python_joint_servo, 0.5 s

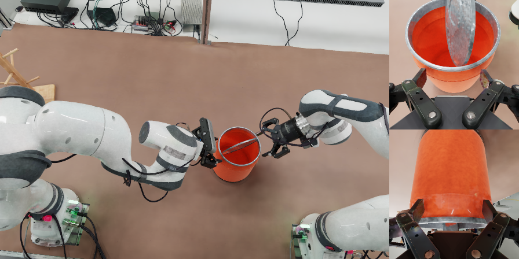R joints 22 -18 -1 -161 62 128 49, 280 -257 191, -20 68 -70, -96 -29 0, 84. L joints -76 18 1 -116 -132 179 133, 239 -97 193, 18 -69 -70, -97 -25 -1, 84. Camera -141 -20 1124, 45 2 -90, 10 -100 2
right.servo_j([0.391, -0.316, -0.023, -2.806, 1.089, 2.234, 0.848])
right.gripper.move(0.084)
left.servo_j([-1.330, 0.315, 0.017, -2.032, -2.305, 3.130, 2.314])
left.gripper.move(0.084)

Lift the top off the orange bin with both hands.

right.servo_j([0.412, -0.317, 0.002, -2.812, 1.141, 2.280, 0.870])
left.servo_j([-1.291, 0.341, -0.030, -1.999, -2.238, 3.151, 2.246])
